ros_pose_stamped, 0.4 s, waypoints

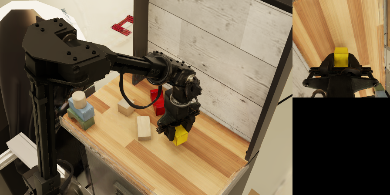R 288 -34 64, 0 -1 -100, -96 28 0, 28. Camera -99 -299 677, 50 45 -74, 67 -74 0
pose: {position: {x: 0.2878, y: -0.0345, z: 0.0641}, orientation: {x: 0.599, y: -0.801, z: 0.002, w: 0.005}}
gripper: {position: 0.0281}

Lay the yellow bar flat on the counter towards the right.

pose: {position: {x: 0.2803, y: -0.0445, z: 0.0460}, orientation: {x: 0.596, y: -0.803, z: -0.002, w: 0.003}}
gripper: {position: 0.0000}
